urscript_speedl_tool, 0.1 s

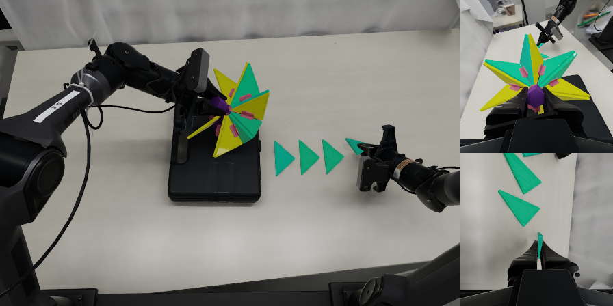R 364 718 375, -27 63 73, -9 -77 63, 4. L 2 586 404, 80 59 5, -7 19 -98, 26. Camera 762, 4 90 44, 100 -4 0

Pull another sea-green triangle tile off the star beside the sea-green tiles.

speedl(in_tool([0.001, -0.001, -0.003, 0.00, 0.00, 0.00]), a=5) # right
rq_move(255) # right
speedl(in_tool([0.003, -0.005, 0.002, 0.02, 0.03, 0.00]), a=5) # left
rq_move(255) # left
